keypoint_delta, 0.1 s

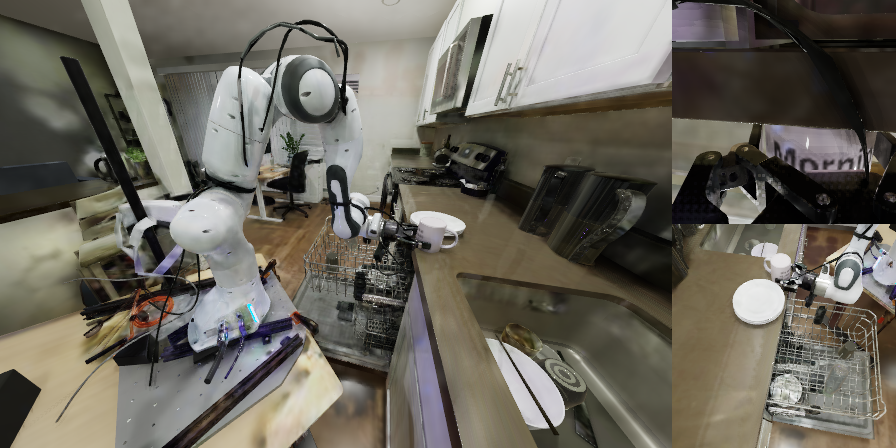R 331 332 552, 91 1 -42, 42 0 91, 88. Camera 362, 1 45 89, 100 -1 0

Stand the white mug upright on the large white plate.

R498497497498497494503499502
